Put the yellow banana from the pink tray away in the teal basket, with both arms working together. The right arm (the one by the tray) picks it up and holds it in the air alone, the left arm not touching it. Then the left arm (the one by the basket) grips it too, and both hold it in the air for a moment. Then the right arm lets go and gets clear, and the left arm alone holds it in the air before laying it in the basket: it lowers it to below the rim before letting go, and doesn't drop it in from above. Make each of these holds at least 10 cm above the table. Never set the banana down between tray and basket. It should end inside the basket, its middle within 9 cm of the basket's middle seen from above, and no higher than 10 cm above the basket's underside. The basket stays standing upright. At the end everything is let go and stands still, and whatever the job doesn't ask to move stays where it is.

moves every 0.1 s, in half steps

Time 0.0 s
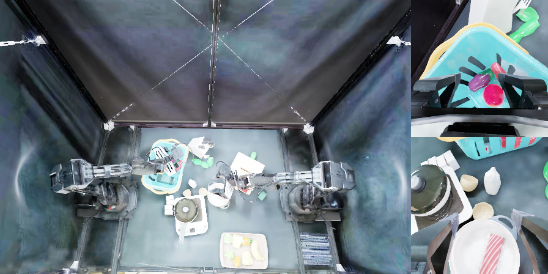C564 R505777321420559508526523594062 L458783360530579554446468578062

R515488481510492498500
R530476462521484495500
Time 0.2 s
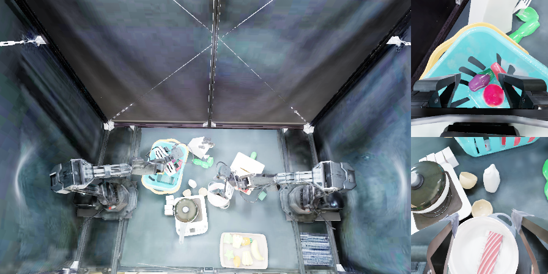C564 R506777320421561508525520595062 L458783360530579554446468578062

R551452424537466493500
R565438402548454492500
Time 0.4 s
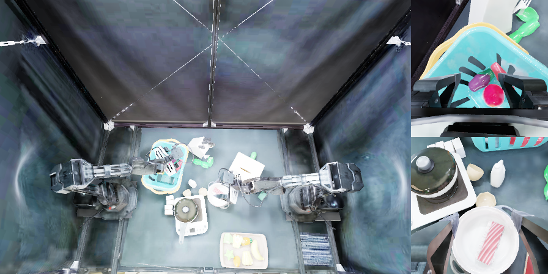C564 R511773314422562507514506599062 L458783360530579554446468578062

R580440386550442487500
R587452382549438482500
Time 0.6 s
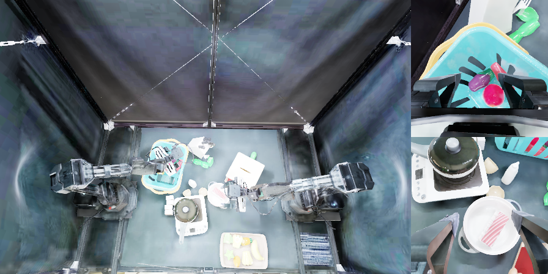C564 R518769304424564504494488599062 L458783360530579554446468578062

R588470380544434478500
R590486382546430474500
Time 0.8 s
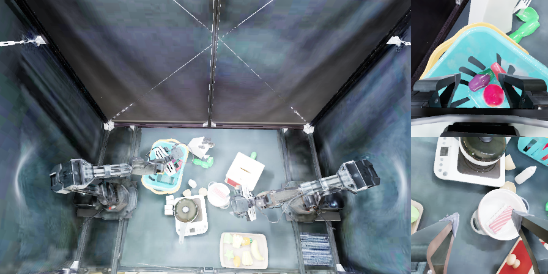C564 R526767293428570498472474592062 L458783360530579554446468578062

R586502389543426469500
R579510393542426466500
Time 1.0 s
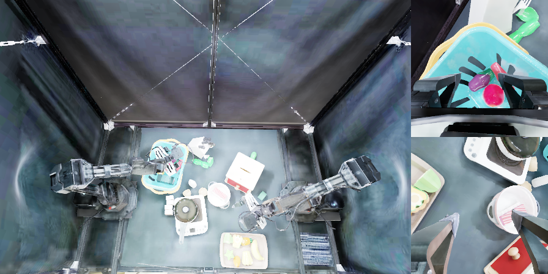C564 R534768284438578494448465578062 L458783360530579554446468578062

R571518399537426463500
R568530402535426459500
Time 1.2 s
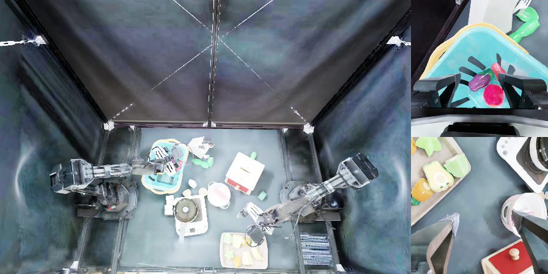C564 R541771276449586491427463558062 L458783360530579554446468578062

R566542408534428455500
R561548413531428452500
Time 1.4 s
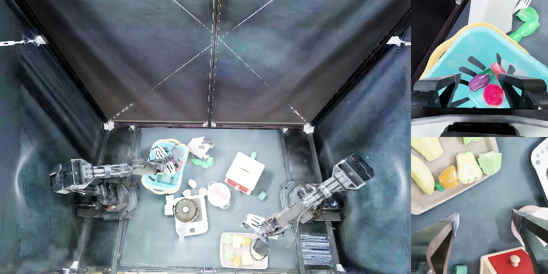C564 R545774270460591491415467541062 L458783360530579554446468578062

R557556417528430449500
R553560421525434449500
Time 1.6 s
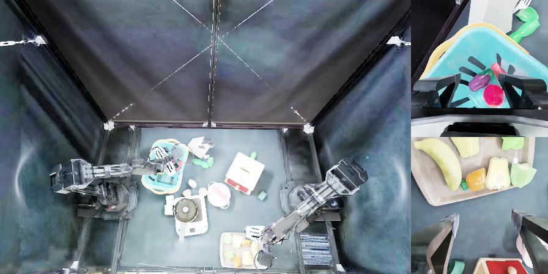C564 R552781262481598494402482511062 L458783360530579554446468578062

R543550436519448458500
R533536449513460468500
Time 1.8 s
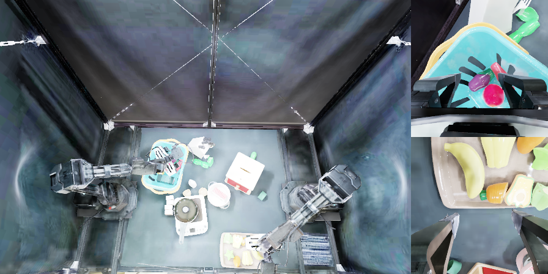C564 R556786257495600499400494495062 L458783360530579554446468578062

R518516468505480483500
R506504481501492493500
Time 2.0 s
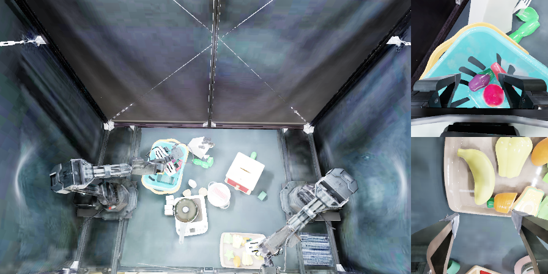C564 R558788256500600501401500489062 L458783360530579554446468578062

R500494489
R498494490
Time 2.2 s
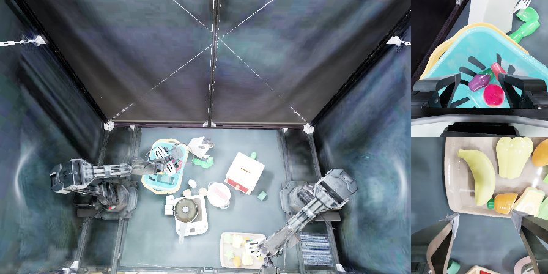C564 R558788255500600501401500489062 L458783360530579554446468578062

R500494492
R500492492
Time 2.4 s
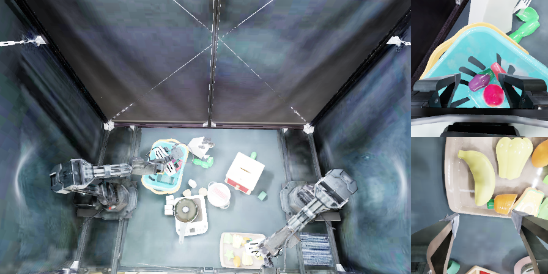C564 R557788255500600501401500489062 L458783360530579554446468578062

R498494493
R498496496
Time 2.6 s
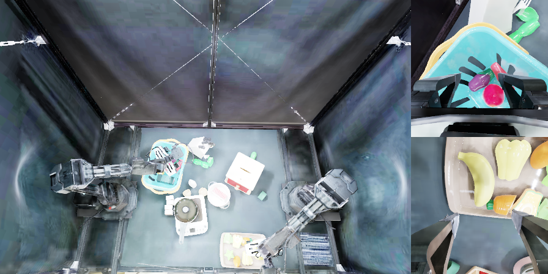C564 R557787254500600501401500489062 L458783360530579554446468578062

hold
hold
hold
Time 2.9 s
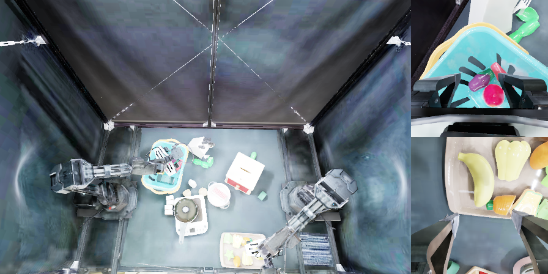C564 R557787254500600501401500488062 L458783360530579554446468578062

R498516496500500500488
R497534492500500500488
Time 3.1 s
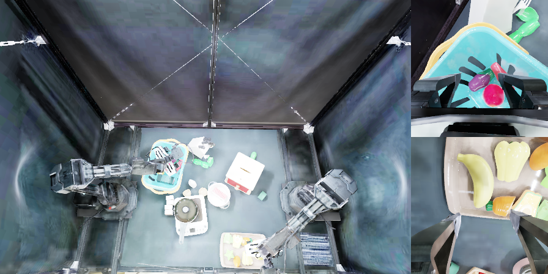C564 R557788254500600500401500488054 L458783360530579554446468578062

R500554492500500500489
R503564497501500499495
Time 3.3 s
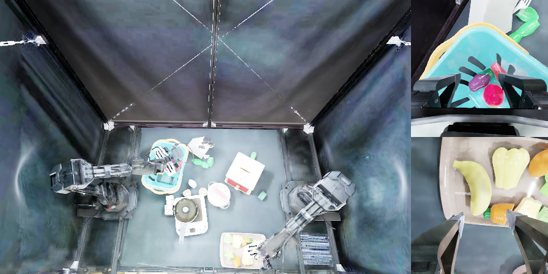C564 R556792252499600500401499488048 L458783360530579554446468578062

R506564503
R506560505
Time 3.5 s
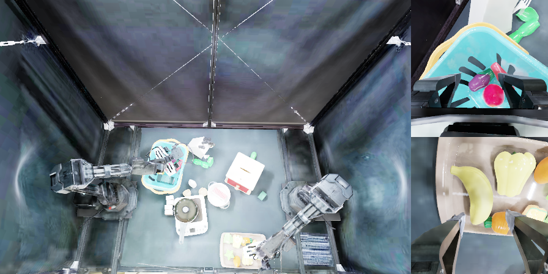C564 R556797252499600500401499487047 L458783360530579554446468578062

R506550505
R507544507
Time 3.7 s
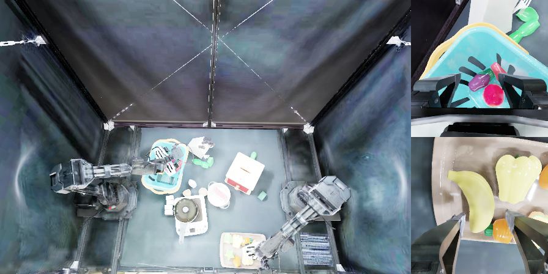C564 R556801252499600500401499487047 L458783360530579554446468578062

R509530508
R507518507
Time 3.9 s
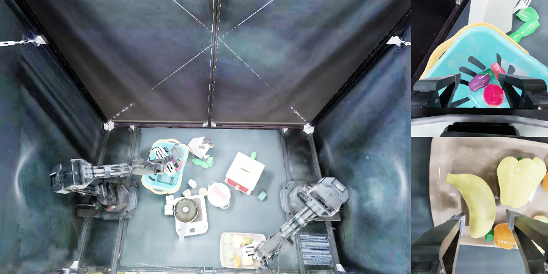C564 R556803252499600499401499487047 L458783360530579554446468578062

R507512510501500499460
R506510508501500499460
